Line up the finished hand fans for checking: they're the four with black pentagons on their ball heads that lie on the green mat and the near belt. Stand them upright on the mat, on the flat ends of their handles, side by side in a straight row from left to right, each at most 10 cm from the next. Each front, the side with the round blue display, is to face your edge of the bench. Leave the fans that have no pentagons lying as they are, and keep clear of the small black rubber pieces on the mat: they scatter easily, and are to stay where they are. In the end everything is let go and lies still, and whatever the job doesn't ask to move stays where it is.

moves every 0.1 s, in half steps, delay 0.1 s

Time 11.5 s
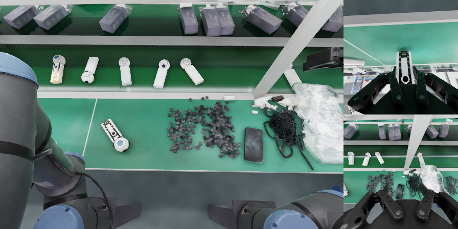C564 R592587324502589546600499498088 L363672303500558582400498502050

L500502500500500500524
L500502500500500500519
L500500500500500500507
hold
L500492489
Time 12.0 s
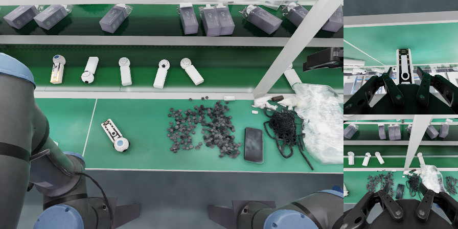C564 R592587324502589546600499498088 L364673303500558582400498502074

L498486479
L497480471
L498480473
L498484479
L498484479
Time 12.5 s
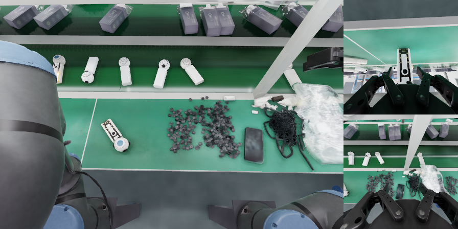C564 R592587324502589546600499498088 L364669299500557582400498502074

L499484477
L497480471
L498480473
L498484477
L499492487
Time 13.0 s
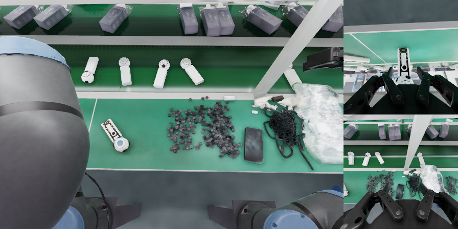C564 R592587324502589546600499498088 L363665293500557582400498502074

L500498496
hold
hold
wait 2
L499500498497512508500
L496498500488540529500
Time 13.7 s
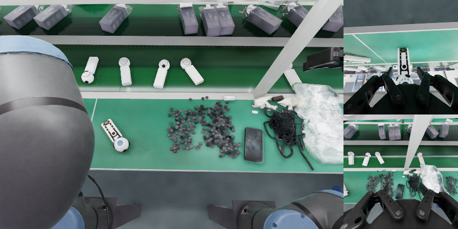C564 R592587324502589546600499498088 L364665292500558582400497503074

L483496505474580555500
L464498518469608574500
L447500536471618580500
L444504548480606570500
L455502543487574548500
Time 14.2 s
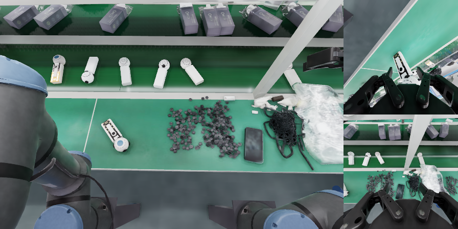C564 R592587324502589546600499498088 L357665296519576562435463566074

L477502524494534522500
L494500507498508505500
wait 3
L497500503501504502500
L489500517499514509500
L480500538499530520500
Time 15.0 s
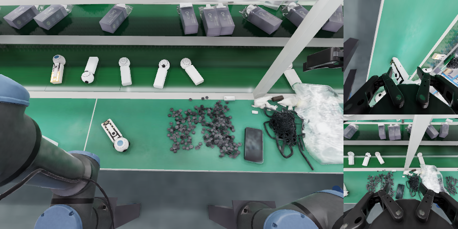C564 R592587324502589546600499498088 L352665301520582553460457581074

L471502563496546529500
L468504588497560537500
L466506616499570546500
L473510646501578551500
L485512676502584555500
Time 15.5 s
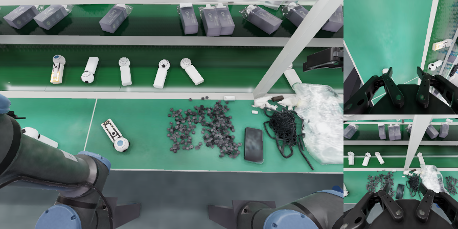C564 R592587324502589546600499498088 L346666319517588544508454588074

L506514702505588556500
L533514721509590557500
L561516732511588556500
L588516732512584553500
L612518720515578550500
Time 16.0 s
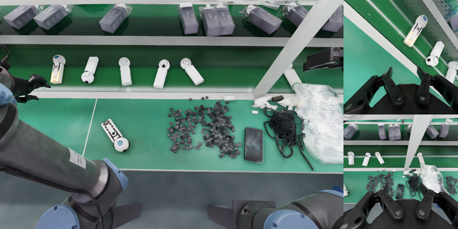C564 R592587324502589546600499498088 L352669366506591541578470555074

L630516700516572545500
L634516673515562539500
L624512641515552533500
L601512600511538523500
L566508560508524514500
